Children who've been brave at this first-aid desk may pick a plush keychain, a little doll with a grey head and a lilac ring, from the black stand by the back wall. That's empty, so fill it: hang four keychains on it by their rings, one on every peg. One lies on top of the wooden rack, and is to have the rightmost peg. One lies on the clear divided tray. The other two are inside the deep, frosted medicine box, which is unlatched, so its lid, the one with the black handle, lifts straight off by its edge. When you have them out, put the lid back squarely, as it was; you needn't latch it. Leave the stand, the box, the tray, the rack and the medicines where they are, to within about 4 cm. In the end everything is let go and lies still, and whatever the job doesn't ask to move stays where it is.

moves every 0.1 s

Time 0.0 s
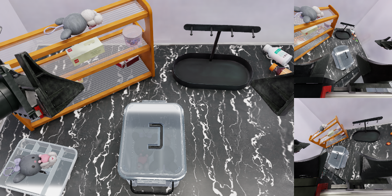C557 R549588315455517588580551531093 L457588314557525578578452459092

L493500513503503503489
L486501526506507506489
L484500533508509508492
L484497538512512509489
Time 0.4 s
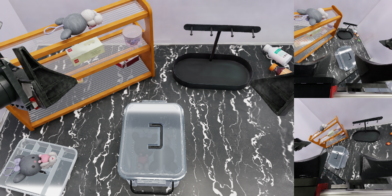C557 R549588315455517588580551531093 L452592321557529577579455458081

L487490537516515510489
L488481531519515510492
L487475532521515511489
L486475535522516512490
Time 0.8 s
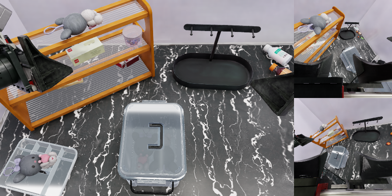C557 R549588315455517588580551531093 L448594333563528572577464447066

L486477533520515511493
L484482535519515511489
L484483535519515512489
L486482531518514511492
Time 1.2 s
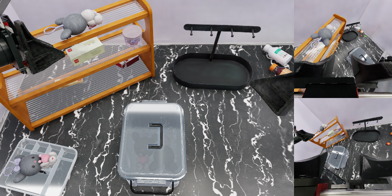C557 R549588315455517588580551531093 L442593345569525568572477435053

L486485529518513510495
L488487525516512509500
L488487522515511508500
L490487517513509507500
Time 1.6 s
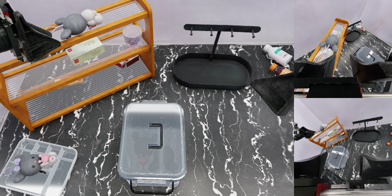C557 R549588315455517588580551531093 L438594354573523564567489427049

L492488513511508506500
L494490509509507505500
L494490508508506504500
L494493507506505503500
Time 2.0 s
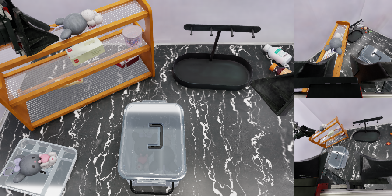C557 R549588315455517588580551531093 L437593358575522562564497423049

L494494506504505502500
L494494506504505502500
L494494506504505502500
L495495504504504502500
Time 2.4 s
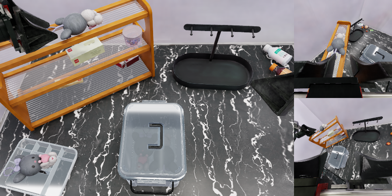C557 R549588315455517588580551531093 L435594361577522560562501421049

L497494501503503501500
L498493499502503500500
L498492498502502500500
L498492498
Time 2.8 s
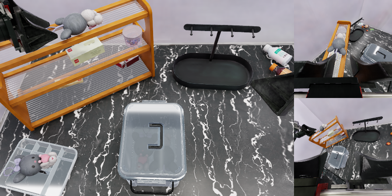C557 R549588315455517588580551531093 L435594362577522560561502421049

L498492498
L498493498
L498492498
L498492498
L498492498
L498492498
L498492498
L499493498
